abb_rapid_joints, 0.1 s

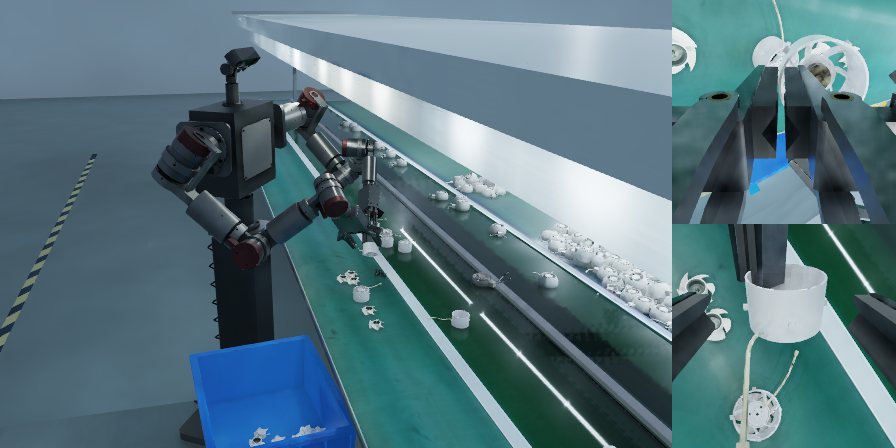R joints 142 -83 -90 -77 47 101 -63, 431 -61 162, 15 66 -74, 98 1 21, 73. L joints 35 95 -48 -81 -42 79 -114, 419 -17 143, 17 -62 -77, 63 -53 57, 3. Camera 934 -1742 871, -32 88 -34, 94 34 0
T_ROB_R: MoveAbsJ [142.5,-82.7,-89.6,-76.6,47.5,101.2,-62.5], vmax, fine, tool0;
T_ROB_R: g_MoveTo 72.6;
T_ROB_L: MoveAbsJ [35.2,95.4,-48.0,-81.1,-41.8,79.1,-114.3], vmax, fine, tool0;
T_ROB_L: g_MoveTo 3.4;

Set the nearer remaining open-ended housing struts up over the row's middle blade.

T_ROB_R: MoveAbsJ [139.5,-81.6,-87.3,-76.8,50.7,99.3,-65.3], vmax, fine, tool0;
T_ROB_R: g_MoveTo 74.1;
T_ROB_L: MoveAbsJ [34.9,96.0,-48.2,-81.0,-41.7,79.8,-123.5], vmax, fine, tool0;
T_ROB_L: g_MoveTo 0.0;
